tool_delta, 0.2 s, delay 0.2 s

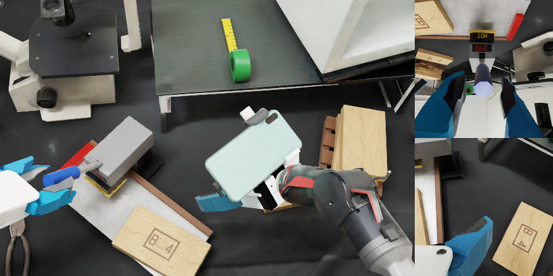R 79 759 362, -41 77 48, 74 -2 67, 107. L -214 713 345, 43 67 61, -81 0 58, 40. Camera 918, 5 85 52, 100 -6 0

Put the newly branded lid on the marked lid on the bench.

R422399505523494474517 L500500500500500500502
